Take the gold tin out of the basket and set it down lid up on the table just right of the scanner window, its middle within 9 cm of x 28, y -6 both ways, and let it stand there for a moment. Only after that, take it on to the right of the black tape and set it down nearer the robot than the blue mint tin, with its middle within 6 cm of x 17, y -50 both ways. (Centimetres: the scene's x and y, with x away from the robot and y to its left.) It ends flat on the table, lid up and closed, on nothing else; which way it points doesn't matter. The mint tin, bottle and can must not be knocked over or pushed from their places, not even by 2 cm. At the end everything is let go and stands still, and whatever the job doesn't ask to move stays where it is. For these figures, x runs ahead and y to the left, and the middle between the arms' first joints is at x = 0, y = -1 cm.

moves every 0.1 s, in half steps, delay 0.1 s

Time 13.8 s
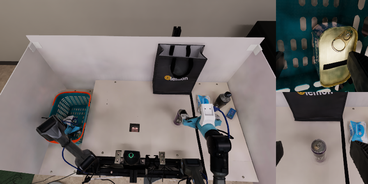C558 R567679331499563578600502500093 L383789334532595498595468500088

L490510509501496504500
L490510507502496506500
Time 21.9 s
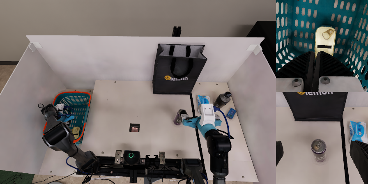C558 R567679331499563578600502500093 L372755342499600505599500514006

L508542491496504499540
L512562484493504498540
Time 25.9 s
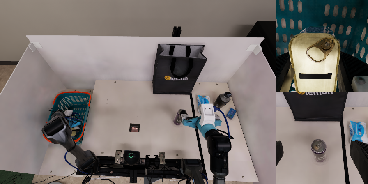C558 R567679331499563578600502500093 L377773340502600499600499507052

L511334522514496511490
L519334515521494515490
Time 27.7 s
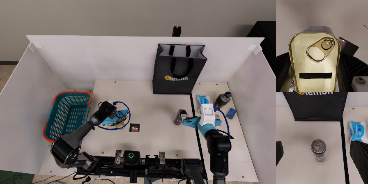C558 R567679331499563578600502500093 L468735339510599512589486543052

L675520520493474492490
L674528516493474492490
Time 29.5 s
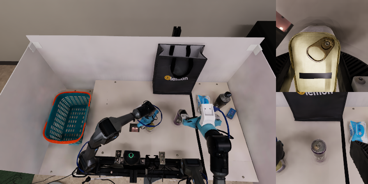C558 R567679331499563578600502500093 L511756342502600501579498562052

L500508500
L500508500
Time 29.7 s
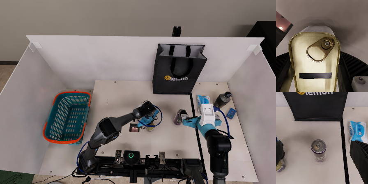C558 R567679331499563578600502500093 L512756343502600501578498562052

L498508501
L498504501499502502532
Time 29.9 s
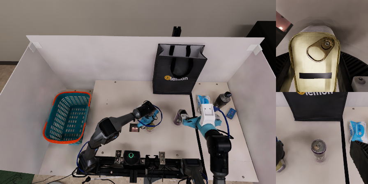C558 R567679331499563578600502500093 L512756343502600501578498562052

L500500500499502502532
L499496498498502501526
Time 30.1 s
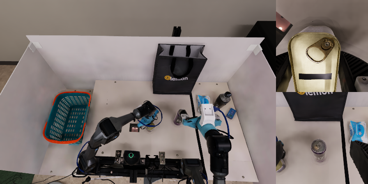C558 R567679331499563578600502500093 L512757343501600501578499562067

L500482500501500498506
L499440502511502486500
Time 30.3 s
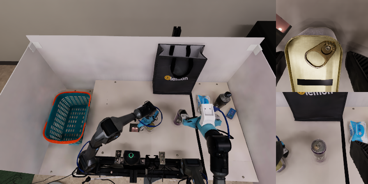C558 R567679331499563578600502500093 L511759342500600500578500562083

L495404504518502476500
R483520513494494500500 L459370502524506474500
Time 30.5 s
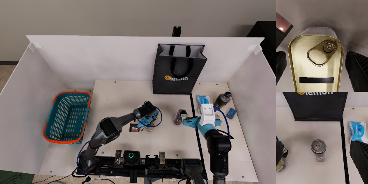C558 R567679331499563578600502500093 L511756342502600501578498562083

R469540528488486502500 L427354501525508478500
R442572545481478499500 L377392500520514492500
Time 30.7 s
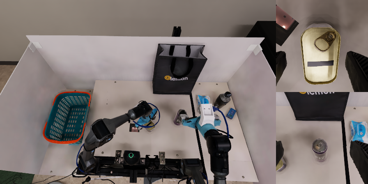C558 R565680331497564577600502503093 L509746342510599507578488561083

R425594556476470497500 L343434499516516504500
R402608548474464495500 L323468495511520509500
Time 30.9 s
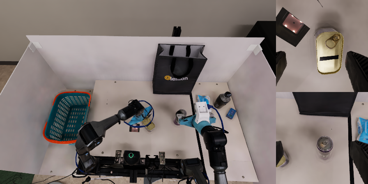C558 R558689336489570570599503513093 L495737342512598512580483557083

R395612540473464494500 L320482494508520512500
R390612525474462489500 L327482494507522508500
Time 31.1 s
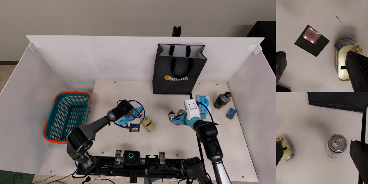C558 R552696338485575564598503520093 L484736341510599512582485555083

R388612515476462489500 L331482495508522506500
R387610505476460484500 L362484492507520502500
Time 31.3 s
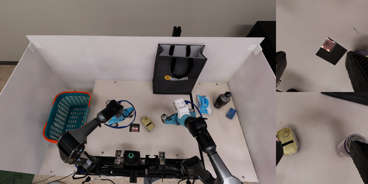C558 R543706340480581555595502532093 L469736341508599513585486550083

R383608500476458482500 L395486490506516500500
R387602505476458482500 L445488490504512499500
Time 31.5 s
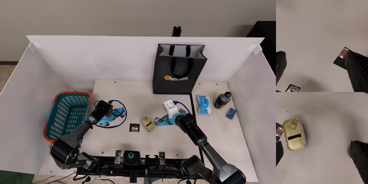C558 R533716340478586545590501543093 L457735342507599514587487547083

R391598514478460484500 L478490490503508497500
R421584515486472489500 L495490491
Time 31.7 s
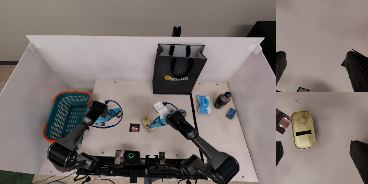C558 R524725339479591535585499553093 L452735341508599514589487544083

R449570511493482498500 L500490492
R473540508498492501500 L500490494
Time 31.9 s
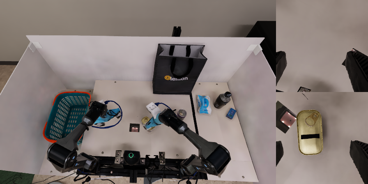C558 R518732341479593529580499559093 L452735341508599514589486543083

R487522504 L500488494
R494508502 L500492494
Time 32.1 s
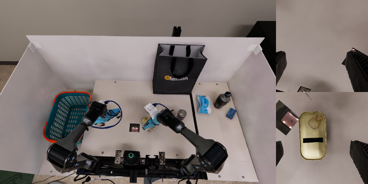C558 R516735341478593528579500561093 L452735341509599514589486543083

R496506501 L501496496
R498506501 L499498496
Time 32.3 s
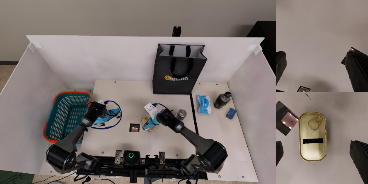C558 R516735341478593529579500561093 L452734341510598515589485543083

R498506501
R498504501
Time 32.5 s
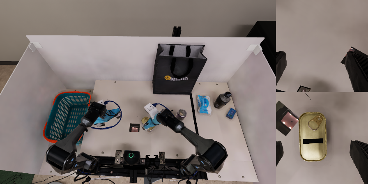C558 R516736341478593529579500561093 L452734341510598515589484542083

hold
hold
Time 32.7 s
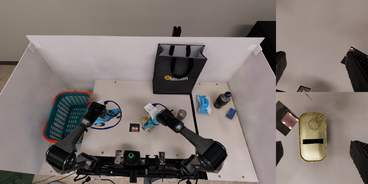C558 R516736341478593529579500561093 L452734340510598515589484542083

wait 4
R490524503500500500494
R481550508500500500494
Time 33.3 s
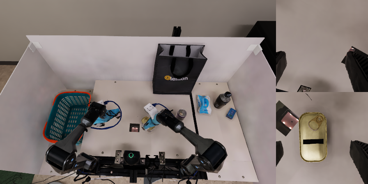C558 R516736341478593528579500561092 L452734340510598515589485542083

R478578509500500500493
R478594509502500501495
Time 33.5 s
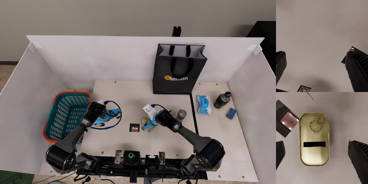C558 R514741342478594528578500562087 L452734340510598515589485542083

R484580509
R490562509
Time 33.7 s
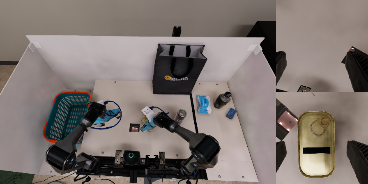C558 R512750342478594527578501562084 L452734340510598515589485542083

R494538508
R498524507
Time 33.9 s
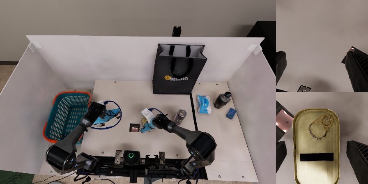C558 R512755342478593528578500562083 L452734340510598515589485542083

R499514504502500499460
R501508504502500499460
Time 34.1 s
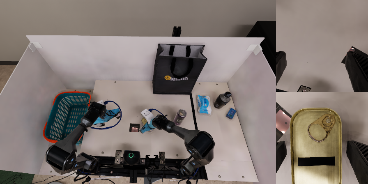C558 R511757342477593528578500562076 L452734340510598515589485542083

R501502502500500500460
R501500502500500500460
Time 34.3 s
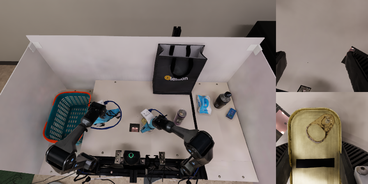C558 R511758343477593528578500562052 L452734340510598515589485542083

R502502501500500500460
R500500500499500498460
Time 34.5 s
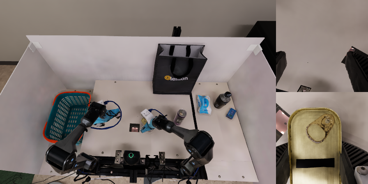C558 R511758343477593528578500562052 L452734340510598515589485542083

R500470500
R502440499
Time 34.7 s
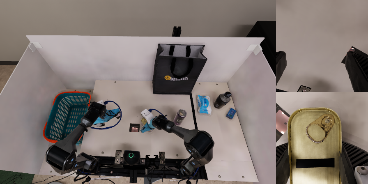C558 R511757342478593528578500562052 L452734340510598515589485542083

R511390501500504500490
R514346504505508503490
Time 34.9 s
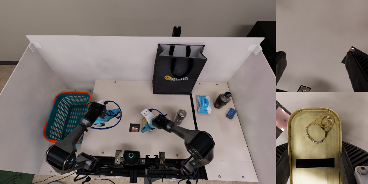C558 R513753342480595526579500562052 L452734340510598515589485542083

R531324505508514506490
R549322502508522506490
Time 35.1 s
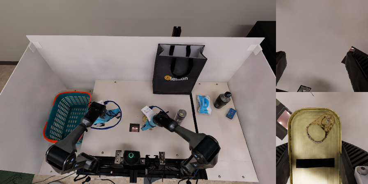C558 R513739342479594528579499561052 L452734340510598515589485542083

R580336501514534511490
R602348500519540513490
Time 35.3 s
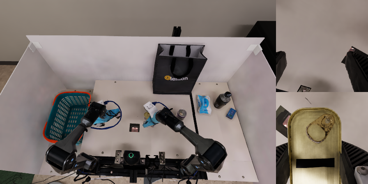C558 R516729342479593530583500556052 L452734340510598515589485542083

R629372511522548512490
R645390523522552510490
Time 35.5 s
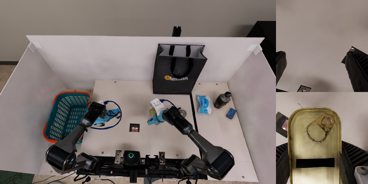C558 R525719342480591536588501547052 L452734340510598515589485542083

R658420534518556505490
R665440540515558502490
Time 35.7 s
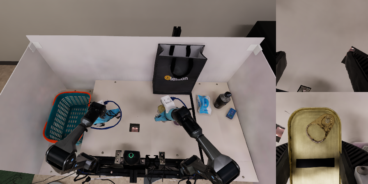C558 R537712344484589543595501532052 L452734340510598515589485542083

R666460525513556500490
R667468506513554500490
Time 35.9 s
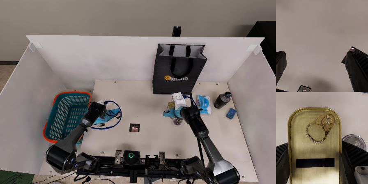C558 R551709347492588547599501515052 L452734340510598515589485542083

R660474470512552498490
R652480444511548497490
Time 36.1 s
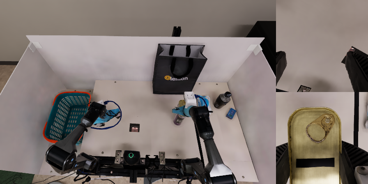C558 R565708348500587550600500499052 L452734340510598515589485542083

R643490421511546495490
R637496408508544493490
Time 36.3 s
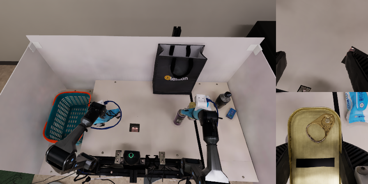C558 R578708343509586551599500484052 L452734340510598515589485542083

R629518407503542495490
R624536412499542496490
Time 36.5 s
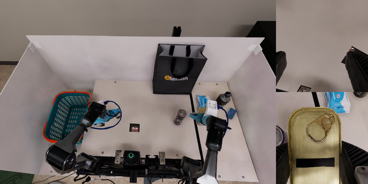C558 R591709335517585549595499470052 L452734340510598515589485542083

R613564426490540503490
R609582440485538507490
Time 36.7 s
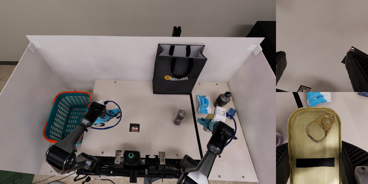C558 R600714326521587544591499458052 L452734340510598515589485542083

R598602458486534510490
R586620468487530512490
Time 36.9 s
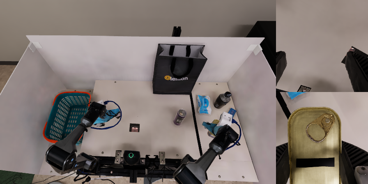C558 R608723321523590536586499449052 L452734340510598515589485542083

R567632480494524508490
R555634488498518501490
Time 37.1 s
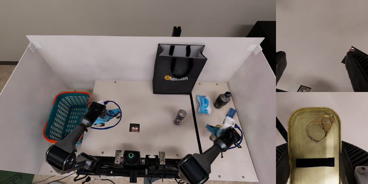C558 R615738317519594528580501441052 L452734340510598515589485542083

R539608497503512495490
R530584501504508493490
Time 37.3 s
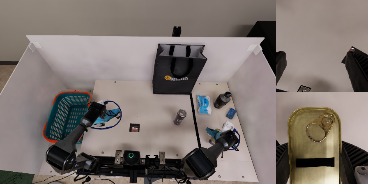C558 R617747316519595527579502438052 L452734340510598515589485542083

R525550505506506492490
R521532506506504492490
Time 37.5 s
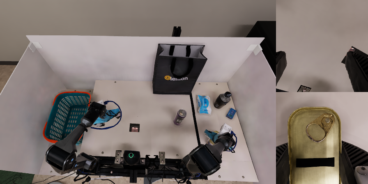C558 R618755316519594526578502437052 L452734340510598515589485542083

R518512505505502494490
R514502504
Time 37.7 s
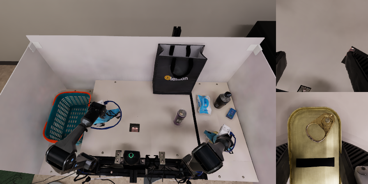C558 R619758317521594528578501437052 L452734340510598515589485542083

R506500500
R506500498
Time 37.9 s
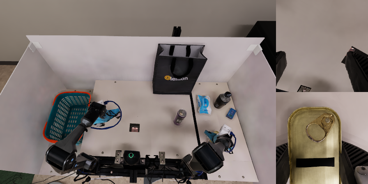C558 R620758317522593528578501437052 L452734340510598515589485542083

R504500499
R504500499
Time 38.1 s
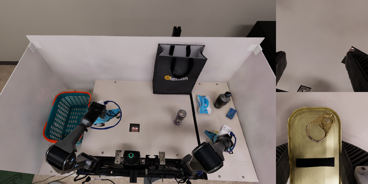C558 R620758317522593528578501437052 L452734340510598515589485542083

R504500499
R504500499
R504500499
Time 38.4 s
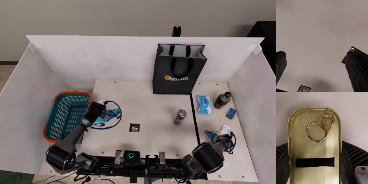C558 R620758317522593529577501437052 L452734340510598515589485542083

hold
hold
R502500499499500498532
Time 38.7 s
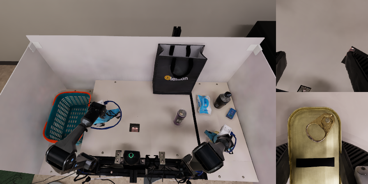C558 R620758317522593529577501436052 L452734340510598515589485542083

R502500499499500498532
R502498499500500500526
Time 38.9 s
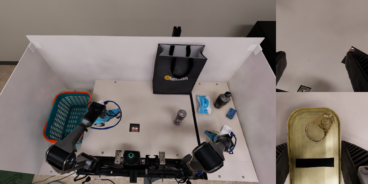C558 R621758317523593529577501436075 L452734340510598515589485542083

R498498499500500500508
R496474499
